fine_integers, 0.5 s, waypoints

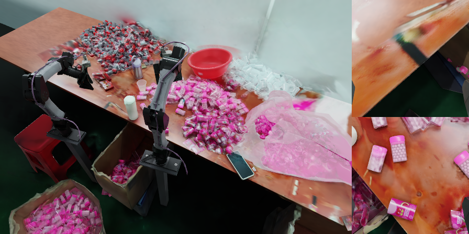R 294 -248 347, 51 49 -70, 62 -78 -10, 87. L 289 259 177, 37 -71 -59, -77 -59 23, 87. Camera -550 -580 1155, 60 19 -78, 31 -95 0
29411,-24768,34664,-24946,-8055,-9869,8700,28906,25909,17651,21957,-9258,9297,8700

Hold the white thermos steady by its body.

30366,-18871,38170,-21050,-11512,-10955,8700,29316,16584,12196,15583,-12847,9860,8700
